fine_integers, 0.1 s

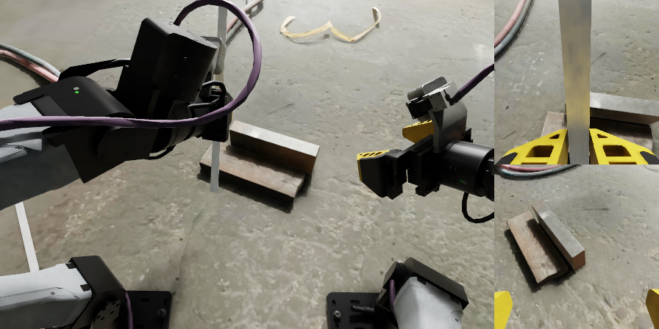R 199 -206 202, 70 49 -53, 55 -83 -5, 93. L 270 52 215, 76 -25 -60, -26 -96 9, 14. Camera -80 -11 562, 57 3 -82, 1 -100 -2
19866,-20638,20161,-24054,-6858,-13109,9310,27041,5205,21460,26336,-2861,12974,1372

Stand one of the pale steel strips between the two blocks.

18043,-20127,21141,-22816,-6779,-13962,9332,27858,1532,24478,24323,-2504,16059,0
